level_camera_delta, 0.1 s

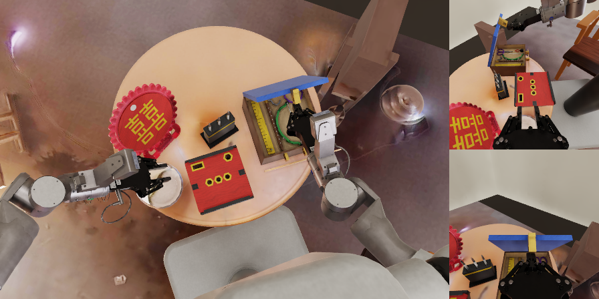R 174 925 330, -26 33 91, 96 0 28, 0. L -138 906 164, 78 58 24, 29 0 -96, 23. Camera 1176, 0 97 24, 100 0 0

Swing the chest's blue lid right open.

R492477532502500501500 L500500500500500500501
